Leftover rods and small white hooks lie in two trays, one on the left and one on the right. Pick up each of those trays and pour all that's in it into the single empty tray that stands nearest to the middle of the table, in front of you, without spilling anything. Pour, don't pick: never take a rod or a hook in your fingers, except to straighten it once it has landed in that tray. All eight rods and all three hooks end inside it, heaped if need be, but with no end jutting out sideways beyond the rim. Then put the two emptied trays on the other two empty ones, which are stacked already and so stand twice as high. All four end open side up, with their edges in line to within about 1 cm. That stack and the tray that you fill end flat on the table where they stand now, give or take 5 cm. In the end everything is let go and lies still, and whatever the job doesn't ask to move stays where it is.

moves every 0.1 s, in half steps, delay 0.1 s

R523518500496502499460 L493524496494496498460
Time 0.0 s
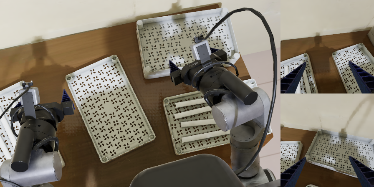C576 R534725337462556574589501545104e575722239 L432727308489558581599501513104e450723202

R544538500492502498460 L483546493488494499460
R561550497489504495460e570490487 L483560487484492497460e467494484
R564548494489506495460e581486486 L485560481484490497460e459492477
R564548490489504495464 L486562477484492499460
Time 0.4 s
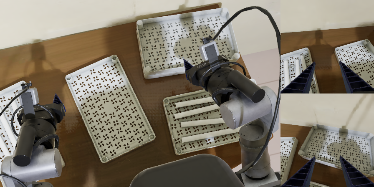C576 R542731337464560571590502543051e582722238 L429735306486564576598500518052e448723201

R542532493492502498480 L494542486488494497476
R545530490494504498494 L494538479490492497491e477494481
R551534484492506498500e550484473 L495546467490490497500e476492470
R567544478491508495500e557480469 L493556458486490498500
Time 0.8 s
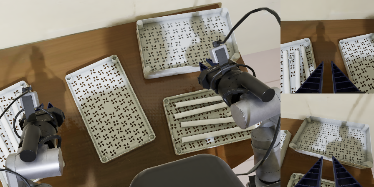C576 R551738335467565569591503541024e590720234 L427744302483570569597500524020e444722198

R542530485495502496500 L497538474490492499500
R543528481492504498500 L500532471492492498500
R553528476492506498500 L504538457492490498500e490492464
R565536469490508497500 L503542449490488497500e488490457
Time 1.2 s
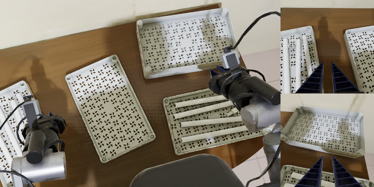C576 R561744331470569566592503539024e598717229 L426753295479575563595500531020e445722193

R545524480494506498500 L504526466494494500500
R546520478495506496500 L507520462496492499500
R553522470493506496500 L508520450495490496500
R563528464490506497500 L509526440493488496500e500488452
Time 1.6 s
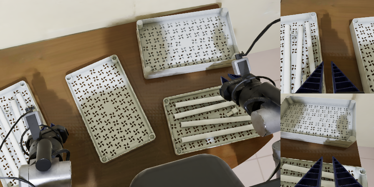C576 R571750326474573564594503535024e601715223 L426758286476577558593501538020e445720186

R542518477494504498500 L506516460497492497500e487486467
R545518474495506496500 L508510459496496499500
R552520465495506496500 L509506448496492499500
R564522458493506496500 L512510437495490496500
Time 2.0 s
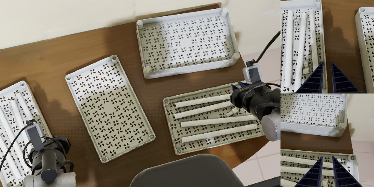C576 R580754320477576561595503532024e604713217 L427761277473579555590500543020e445718178

R545514474494504498500 L511508457497494497500
R546514472495506496500 L505504483e488490484
R552516465493506496500 Le480492496
R559520457491508495500
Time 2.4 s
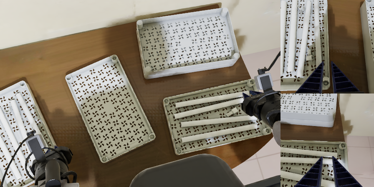C576 R590757314481579559596502528024e606709211 L429762270472581552588500547020e447716172

R542512471495506496500
R535510475496504499500
R532510478496504499500
R534512477495504496500
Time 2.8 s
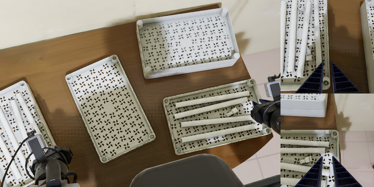C576 R598760308484581556597501525024e607707206 L429762270472581552588500547020e446716172

R526508483
R523506486496502499500
R519504487 Le488496499
R515504490 Le488496499
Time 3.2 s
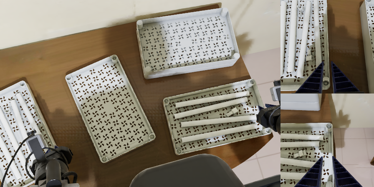C576 R602761305486583554597501524024e608705204 L429762270472581552588500547020e445716172

R513504491499502498500
R513504491
R511502491
R511502491498502499500
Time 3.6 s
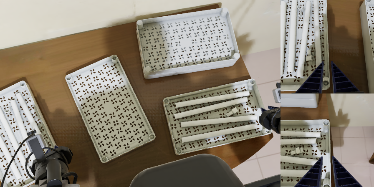C576 R605762303487583554597500524024e608704203 L429762270472581552589500547020e444715172

R508502494
R505502497
R505502497
R502500499
R502500499
hold
R502516499
R501530498
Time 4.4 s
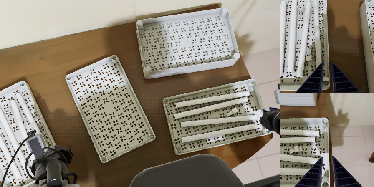C576 R606762302488584553597500523024e608704203 L429762270472581552588500547020e444715172

R497542495
R496542499
R496526501
R493516502
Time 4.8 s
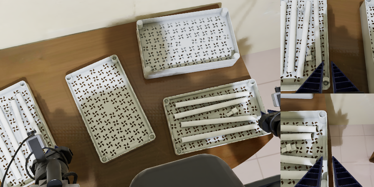C576 R607769301488584553597499522024e606705202 L429762270472581552588500547020e444715172

R495514503
R496512501499500502476
R498504501499500502476
R495500503502500501489
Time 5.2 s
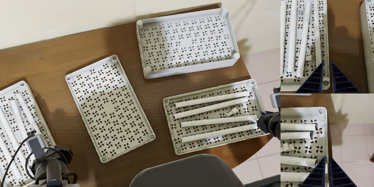C576 R606772301488584553598500522007e605706202 L429762270472581552588500547020e444715172

R497500503
hold
hold
R498492501
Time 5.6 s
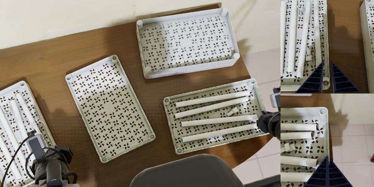C576 R606772302488584553598500522002e605706202 L429762270472581552588500547020e444715172

R498484501
R500470500
R502460501
R501472502
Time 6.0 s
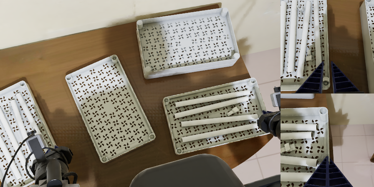C576 R606768301488584553597500522002e606705202 L429762270472581552588500547020e444715172

R501488502
hold
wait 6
R503480497489502501499
R507458492480504503499
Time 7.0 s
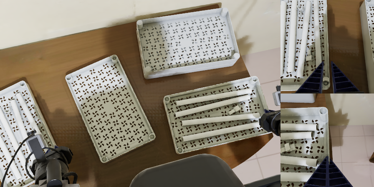C576 R606765301488585551598501522002e608704204 L429762270472581552588500547020e444715172

R502434501475506499499
R495428496470508497499
R475438501470512497499
R461458499470516497499
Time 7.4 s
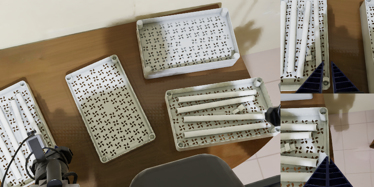C576 R606754298491594533599505514002e618701217 L429762270472581552588500547020e444715172

R433480495472518502499e532474591
R419494491474520503499e521476583
R411500478474520505499
R400498477475522507499
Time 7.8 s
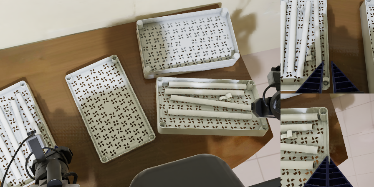C576 R593750296494599514600507496002e623697235 L429762270472581552588500547020e444715172

R395490473476524510499e503476574
R396486469476522510499
R396484465478522510499
R394484463478522510499e478496560
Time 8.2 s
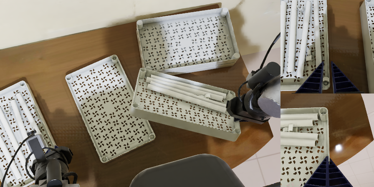C576 R572748289488599498596511475002e621695249 L429762270472581552588500547020e444715172

R397486461479524508499e473500557
R400486464480526505499
R396484465482526505499
R391482466481526507499e452512549
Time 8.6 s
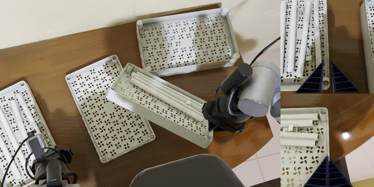C576 R551745281481597485588510453002e614697260 L429762270472581552588500547020e444715172

R390478472483526508499e452506550
R392476479488526507499
R390476478489524507499
R388478475489522509499e443508537
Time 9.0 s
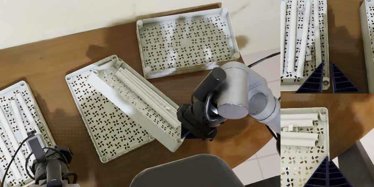C576 R529741275473594479575507435002e604700268 L429762270472581552588500547020e444715172

R388482471486520513499e451502531
R390490470483518514499
R391492466481516515499
R391492466481516515499e450516506
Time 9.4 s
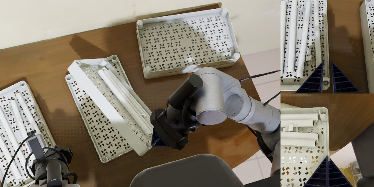C576 R507737269461588473564505423002e592703273 L429762270472581552588500547020e444715172

R389490467480518519499e456516500
R391490468481516522499
R401492469480516525499
R411494470479516529499
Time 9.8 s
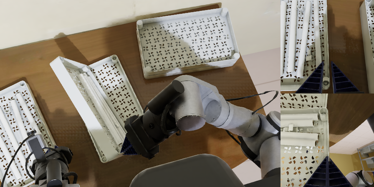C576 R484735262445577467553502415002e583709270 L429762270472581552588500547020e444715172

R444498484477514535499
R474500495477512541499
R514504517475512543499
R539504524474508546499
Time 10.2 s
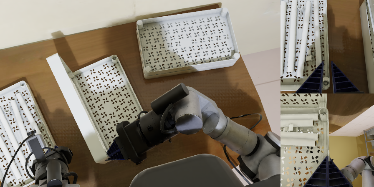C576 R475733259424553462546501411002e585716257 L429762270472581552588500547020e444715172

R554512537474506545499e522514433
R560514538474504545499e499514454
R561514539478504539499
R564518538480504532499
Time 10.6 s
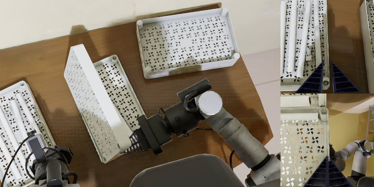C576 R486734264412517457544502410002e589718246 L429762270472581552588500547020e444715172

R537512521489502517499
R508508509495502503499
R496498499
hold
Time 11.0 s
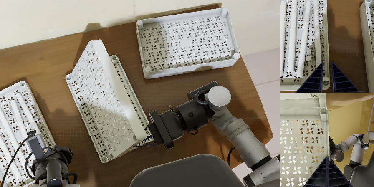C576 R492736268410505457543500410002e588719246 L429762270472581552588500547020e444715172

hold
hold
hold
hold
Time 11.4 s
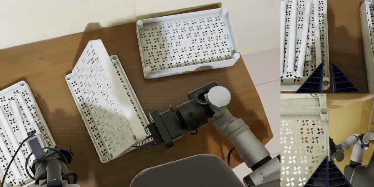C576 R492736268410505457543500410002e588719246 L429762270472581552588500547020e444715172

hold
hold
R498494514508502494499
R498490527514504489499
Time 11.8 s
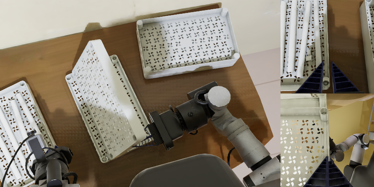C576 R492736268410506458542500409002e588719246 L429762270472581552588500547020e444715172

R501482540523508484499
R500480548529510479499
R500476548531510480499
R501476546531510480499
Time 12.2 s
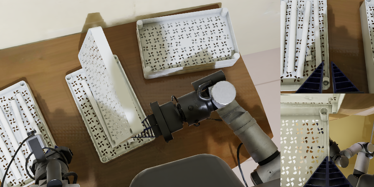C576 R492733276409524465538509408002e593716249 L429762270472581552588500547020e444715172

R506480543533512480499
R506482543533512480499
R510492538532512482499
R510496538532512484499
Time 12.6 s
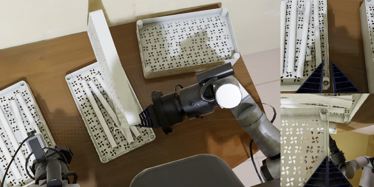C576 R493731285412544480533524409002e599713252 L429762270472581552588500547020e444715172

R516502536532512484499
R521506535534512485499
R526510533533512487499
R528512531533512489499
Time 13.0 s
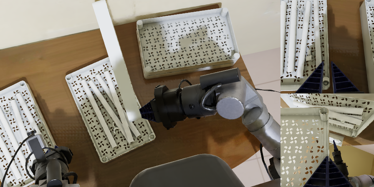C576 R496732293417556500529542414002e603710252 L429762270472581552588500547020e444715172

R537514532534512491499
R542514529536510492499
R548514527535508494499
R553512526537506496499e524496434
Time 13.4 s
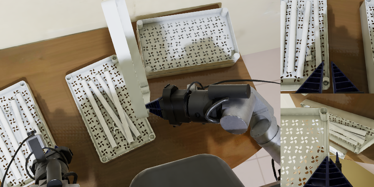C576 R503735299422559520527561426002e608709244 L429762270472581552588500547020e444715172

R564510525537506496499e527488429
R568506522536504498499
R572504523534500498499
R574504524531498494499
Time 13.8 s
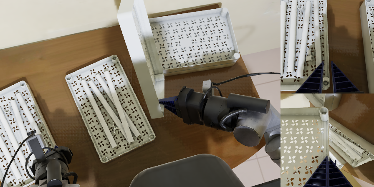C576 R515736303423552537527579445002e615706231 L429762270472581552588500547020e444715172

R556506521520500495499
R554510522518498497499
R562512529521494494499
R571516535521494492499
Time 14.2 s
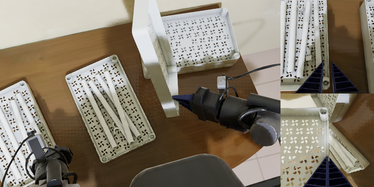C576 R526737307422547542531587461002e620700227 L429762270472581552588500547020e444715172

R566516538519492493499e502498501
R567518543515492490499e497506512
R565516548517490491499
R538506532512494495499
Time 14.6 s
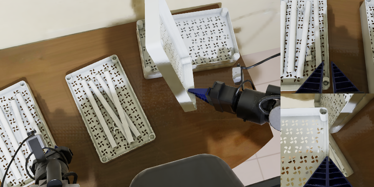C576 R539740314422545543539589476002e622698228 L429762270472581552588500547020e444715172

R537510536507494492499
R543512546510488486499
R551512559513488483499
R546510557512488481499
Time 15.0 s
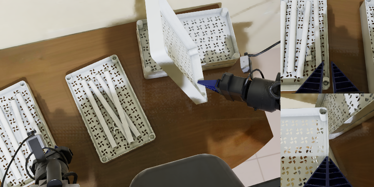C576 R547743322422548540547587487002e622698235 L429762270472581552588500547020e444715172

R544508563513488479499
R534506554509490482499
R532506555508492479499
R532506562510490474499
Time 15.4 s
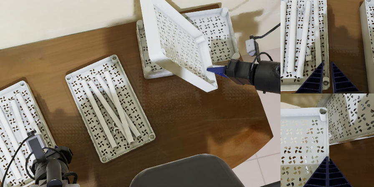C576 R555745332426556538560580498002e622695246 L429762270472581552588500547020e444715172

R525500549510492480499
R523500549509494478499
R529506558509494469499
R518496545508496481499
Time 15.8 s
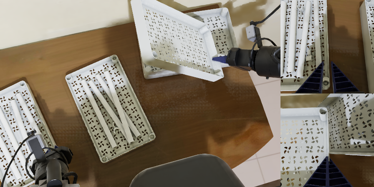C576 R560746343435566538573568507002e621691256 L429762270472581552588500547020e444715172

R518498539508496479499e489492530
R530506548509496469499
R531496559512498466499
R534498554513498464499
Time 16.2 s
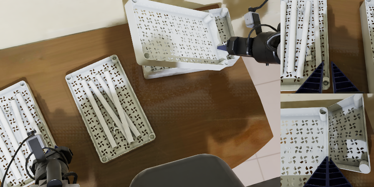C576 R565746353448575541584552514002e619688264 L429762270472581552588500547020e444715172

R535504544511498464499
R537508538510500465499
R541510531510500465499
R539508524508500467499
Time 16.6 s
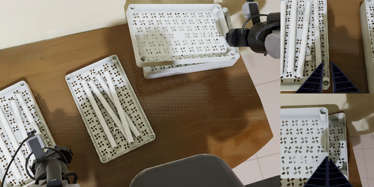C576 R573748361468583546595526518002e617684270 L429762270472581552588500547020e444715172

R523502513506502479499
R518500509505502483499
R523502507506502481499
R523502507505502483499
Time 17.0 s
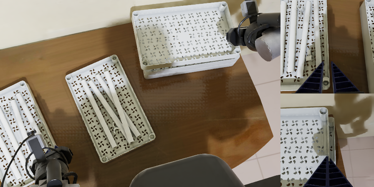C576 R579750364483585550598509517002e616683272 L429762270472581552588500547020e444715172

R517500507504500487499
R511500505503500490499
R505502504
R501508502
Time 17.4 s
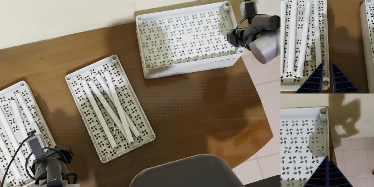C576 R582751364491585552598500518002e616683272 L429762270472581552588500547020e444715172

R501510502
R504514501
R504508501
R504506499
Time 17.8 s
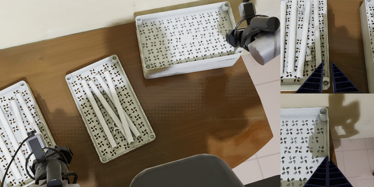C576 R582752365491585552598500518002e615684272 L429762270472581552588500547020e444715172

hold
hold
hold
hold
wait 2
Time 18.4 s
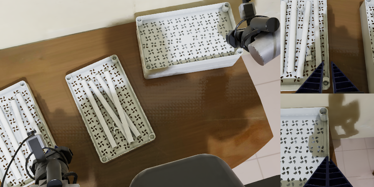C576 R582753365491585552598500518002e615684272 L429762270472581552588500547020e444715172

hold
R499500502501502502499
R499500502505502504499
R499504502
R498508499
R499504502500500500523
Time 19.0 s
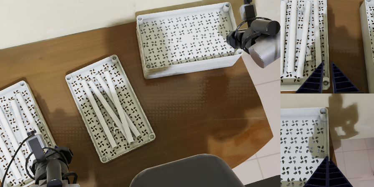C576 R582754365490583554599501517002e616685271 L429762270472581552588500547020e444715172

R500502500500502500523
R500500500500500500516
hold
hold
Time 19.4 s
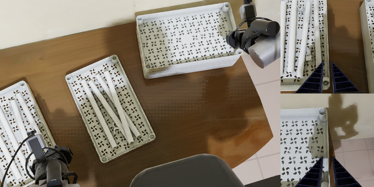C576 R582754365490583554599501516023e616685271 L429762270472581552588500547020e444715172

hold
hold
R500488500
R498476499
R499452502
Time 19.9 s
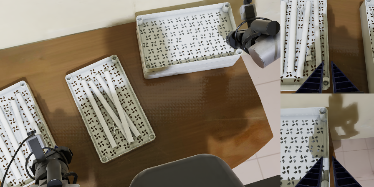C576 R582753365490584554599501516023e616684271 L429762270472581552588500547020e444715172

R497438503
R514446496
R529462486
R547472474
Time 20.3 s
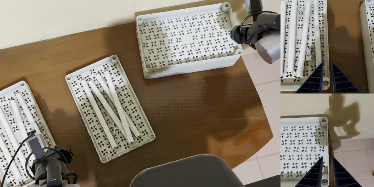C576 R584743364490583554599501516023e619679270 L429762270472581552588500547020e444715172

R547472474
R542474477
R523486486
R518490489499498498500
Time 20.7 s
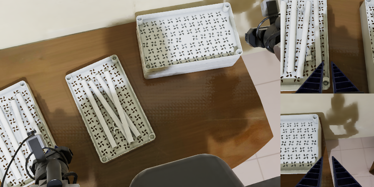C576 R592738359490583554599501516023e625674265 L429762270472581552588500547020e444715172

R519488487
R522486488
R517490491
R514492494e505500491
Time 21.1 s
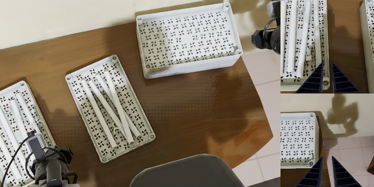C576 R596736357491584553599500517023e628671263 L429762270472581552588500547020e444715172

R512492493e504502493
R509494492
R509496492498500499500
R511494493
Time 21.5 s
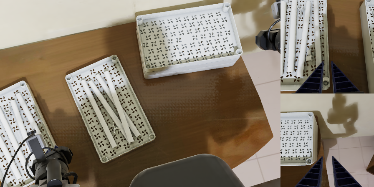C576 R598734356490584553599500517023e629671261 L429762270472581552588500547020e444715172

R510494495
R505498497
hold
hold
